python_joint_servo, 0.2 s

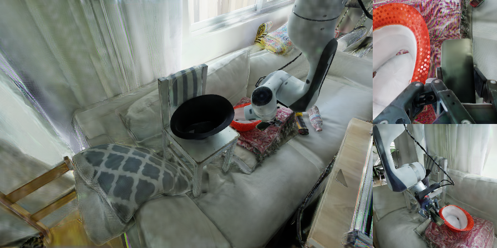R joints 0 49 -11 -123 -85 151 -5, 444 -180 235, 0 -61 -79, -99 14 -10, 44. Camera 269 573 884, 52 -51 -69, -74 -67 -7
arm.servo_j([-0.004, 0.859, -0.190, -2.152, -1.480, 2.635, -0.095])
arm.gripper.move(0.044)

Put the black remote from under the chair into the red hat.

arm.servo_j([-0.125, 0.870, -0.122, -2.030, -1.187, 2.598, -0.372])
arm.gripper.move(0.004)
